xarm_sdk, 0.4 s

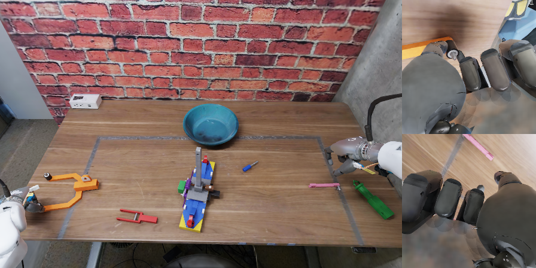R 506 -420 199, 0 1 -100, -100 7 0, 26, tips -19 -138 247, -16 -172 247, -3 -137 150, 18 -140 143, 34 -151 127. L 426 614 29, 2 4 -100, 56 83 5, 18, tips -43 152 235, -43 179 236, -19 146 142, 0 150 131, 19 159 122. Camera 41 8 890, 66 1 -75, 2 -100 0
right.set_servo_cartesian([506.0, -420.2, 199.4, -179.9, 0.3, -94.0])
right.set_gripper_position(233)
right.move_thumb(-19.1, -138.2, 246.6)
right.move_index(-16.4, -171.5, 246.7)
right.move_middle(-3.3, -137.1, 150.1)
right.move_ring(18.2, -140.3, 142.8)
right.move_little(34.3, -151.4, 126.6)
left.set_servo_cartesian([425.5, 613.8, 29.1, 177.3, -0.3, 146.2])
left.set_gripper_position(166)
left.move_thumb(-42.7, 152.2, 235.0)
left.move_index(-43.1, 179.3, 235.7)
left.move_middle(-19.1, 145.8, 141.9)
left.move_ring(0.0, 150.1, 131.3)
left.move_little(18.9, 158.8, 122.1)

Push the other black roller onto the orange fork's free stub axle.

right.set_servo_cartesian([506.0, -420.2, 199.3, -179.9, 0.3, -94.0])
right.set_gripper_position(252)
right.move_thumb(-18.8, -139.0, 246.3)
right.move_middle(-3.4, -137.2, 150.0)
left.set_servo_cartesian([425.7, 613.7, 29.1, 177.4, -0.3, 146.2])
left.set_gripper_position(295)
left.move_thumb(-42.7, 152.1, 235.0)
left.move_index(-43.1, 179.2, 235.7)
